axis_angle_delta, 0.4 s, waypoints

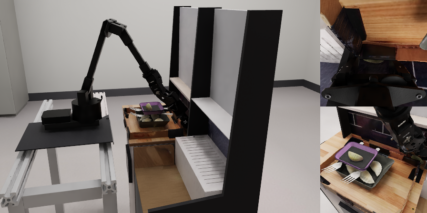R 359 -104 28, 62 -23 -75, 19 97 -14, 55. Camera 45 -1062 451, 20 92 -33, 98 -21 0

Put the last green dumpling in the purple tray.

position: 0.1 -0.1 -0.8; rotation: 0.64 0.22 -0.74 0.1; gripper: 5.6
